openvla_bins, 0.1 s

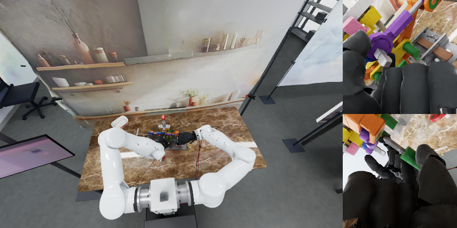R 50 222 1107, -47 72 52, 88 32 35, 15, tips 14 -130 204, 19 -154 186, -24 -127 100, -12 -128 91, 9 -120 81. L -55 176 1145, 25 -79 55, 11 59 80, 33, tips -27 120 205, -16 160 196, -28 125 101, -16 123 93, 2 118 87. Camera 1262, -2 -62 -79

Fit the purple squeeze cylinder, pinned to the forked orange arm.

127 128 128 128 128 128 0 128 128 128 128 128 128 128 128 128 128 128 128 128 128 128 128 128 128 127 124 130 0 128 128 128 128 128 128 128 128 128 128 128 128 128 128 128
